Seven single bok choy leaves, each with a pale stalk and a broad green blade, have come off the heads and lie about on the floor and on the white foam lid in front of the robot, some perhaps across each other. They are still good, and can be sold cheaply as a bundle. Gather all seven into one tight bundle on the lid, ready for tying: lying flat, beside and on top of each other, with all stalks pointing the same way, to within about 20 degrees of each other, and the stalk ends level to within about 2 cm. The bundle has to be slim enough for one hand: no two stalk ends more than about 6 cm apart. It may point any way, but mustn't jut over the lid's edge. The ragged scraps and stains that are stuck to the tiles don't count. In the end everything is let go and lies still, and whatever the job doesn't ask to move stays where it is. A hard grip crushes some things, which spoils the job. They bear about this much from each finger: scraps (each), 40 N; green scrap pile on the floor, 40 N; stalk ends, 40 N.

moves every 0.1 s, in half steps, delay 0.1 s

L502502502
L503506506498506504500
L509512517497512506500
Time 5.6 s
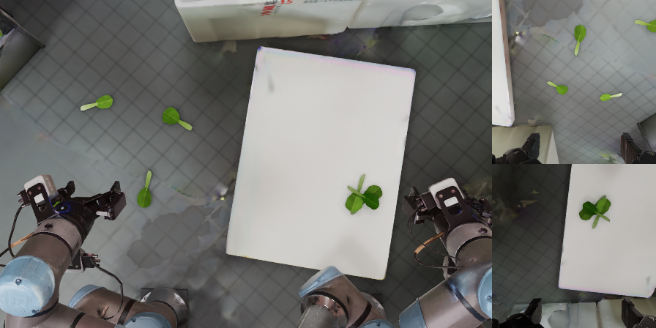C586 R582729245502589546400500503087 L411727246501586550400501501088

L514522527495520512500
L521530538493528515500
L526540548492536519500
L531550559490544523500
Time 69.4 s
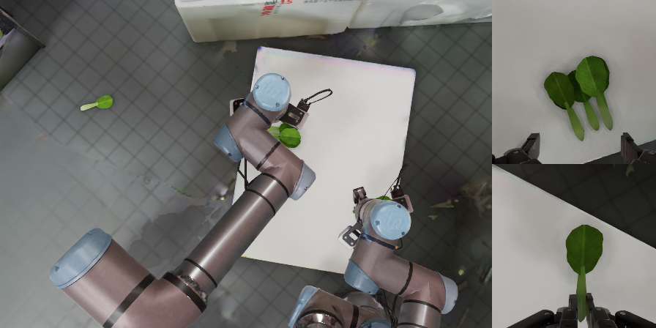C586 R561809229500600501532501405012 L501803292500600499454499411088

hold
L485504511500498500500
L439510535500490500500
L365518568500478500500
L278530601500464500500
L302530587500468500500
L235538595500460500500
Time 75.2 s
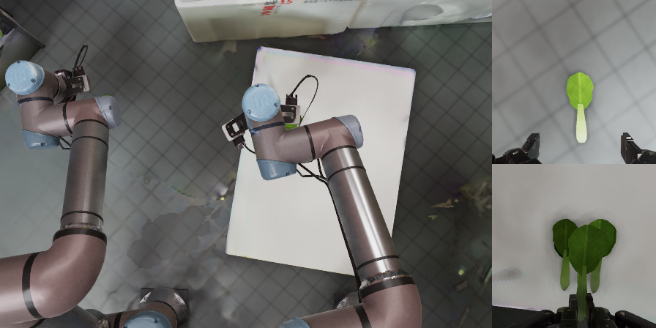C586 R495803287500600500496500400012 L364820303500600499523499403088

hold
R510508499 L500512498500498500500
R516518499 L500524496500496500500
R522526498 L500536496500494500500
R526532498 L501546494500492500500
R528534496 L501550494500492500500
R524532496 L501544494500494500500
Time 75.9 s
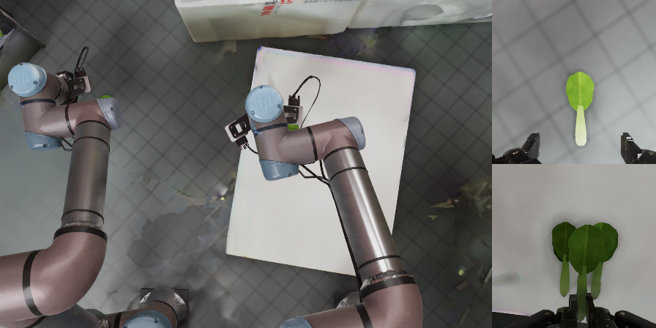C586 R498806287500600501496501400011 L364824302500600499526499403088

R518530498 L500538496
R512528499 L500534498
R508524499 L500526498500498500467
R504520498 L500522498500498500467
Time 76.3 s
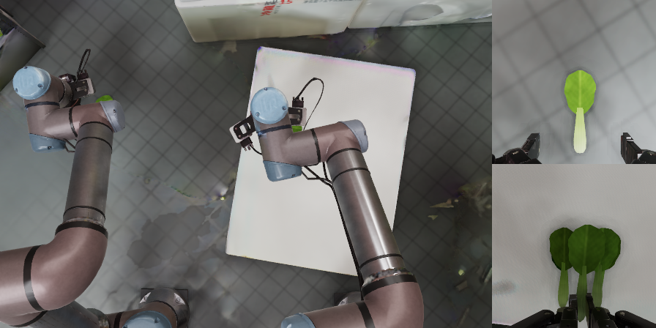C586 R500809287500600501496501400011 L365828302500600500527500404088

R504514498500500500514 L500514500500498500460
R502508500500500500509 L500510500500500500460
R502506500500500500509 L500506500500500500460
R502504500498500500509 L500506500500500500460
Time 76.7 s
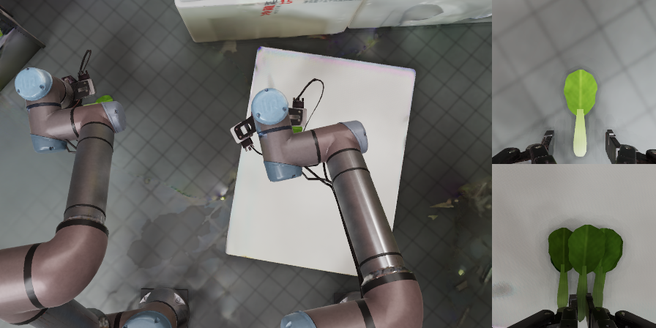C586 R500811287500600501496501400012 L365829302500600500528500404048

R502502500498500500507 L500504500500500500460
L500502500500500500460
L500502500500500500466
L500500500500500500480
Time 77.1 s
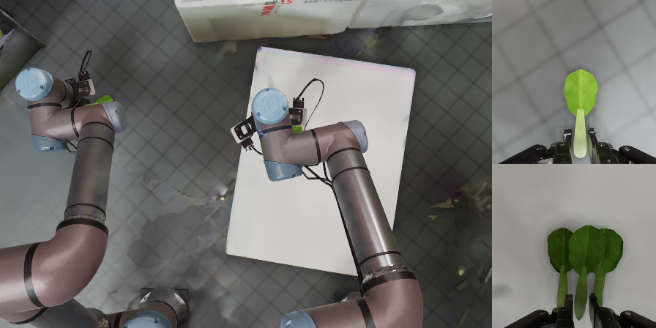C586 R500811287500600500496500400020 L365830302500600500528500404014

L500500500500500500487
L500500500500500500487
L500500500500500500487
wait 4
R500490500 L500490500
R500480500 L500480500
R500470498 L500470500500482500490
R500462500 L500460500500466500490
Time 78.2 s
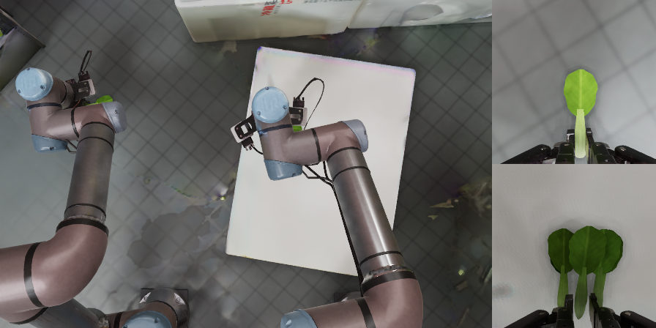C586 R500810287500600500496500400020 L365829302500600499528499404014

R500458500502500500540 L500454502500450500490
R500458500502500500540 L500452502500440500490
R500456500500500500540 L500452502500434500490
R500456500500500500540 L500452502500432500490
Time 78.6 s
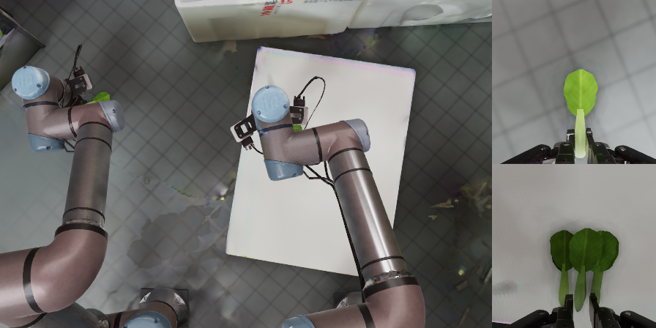C586 R500805287500600500496500400029 L365825302500600499548499412014

R500466500500500500540 L500462502500448500490
R500476500500500500540 L500472502500464500490
R500486500500500500527 L500482502502480500490
R500492500500500500527 L500488502502490500490
